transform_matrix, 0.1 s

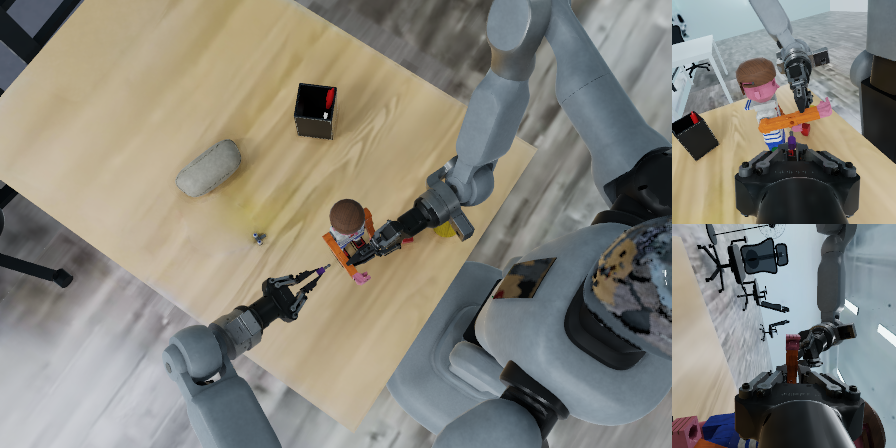R 340 93 217, 36 93 0, 15 -6 99, 16. L 386 148 215, -22 -83 -51, -92 35 -17, 12. Camera 251 250 1356, 14 -18 -97, -82 -57 -1
right matrix: -0.921 0.148 0.361 0.340 0.356 -0.061 0.933 0.093 0.160 0.987 0.004 0.217; gripper: 0.016
left matrix: -0.315 -0.923 -0.222 0.386 -0.429 0.347 -0.834 0.148 0.847 -0.168 -0.505 0.215; gripper: 0.012

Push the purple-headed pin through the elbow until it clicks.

right matrix: -0.921 0.148 0.360 0.340 0.355 -0.061 0.933 0.093 0.160 0.987 0.004 0.217; gripper: 0.000
left matrix: -0.316 -0.922 -0.224 0.383 -0.427 0.349 -0.834 0.142 0.848 -0.168 -0.504 0.217; gripper: 0.000
